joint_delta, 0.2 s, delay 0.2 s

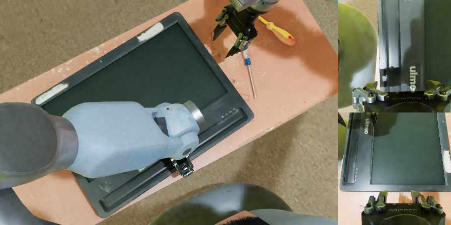R joints -119 -44 66 92 51 -7 -52, 462 -207 148, -5 34 -94, 99 14 0, 51. L joints -54 -85 108 -114 63 -38 13, 296 6 55, 0 0 -100, 99 15 0, 102. Camera 175 70 1095, 20 -10 -97, -43 -90 0

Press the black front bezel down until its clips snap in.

R486495500499499502515482 L484511500492504493488501
